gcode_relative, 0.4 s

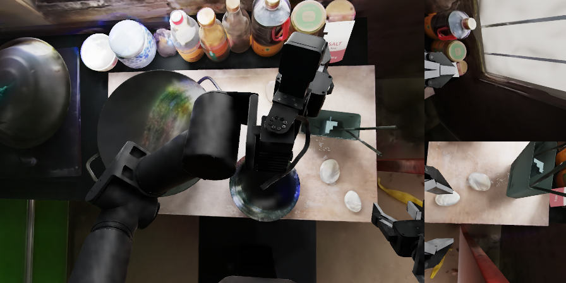R 162 -310 143, 46 4 -88, 9 -100 0, 68. L 462 -102 359, 78 -40 -47, -37 -91 17, 0. Camera 280 12 871, 5 14 -99, 1 -99 -14

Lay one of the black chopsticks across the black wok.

T1 G91 G1 X0.0 Y0.0 Z0.0 A0.0 B0.0 C0.0 S68.1
T2 G91 G1 X-37.4 Y-3.7 Z-27.2 A3.8 B-0.9 C3.1 S12.5
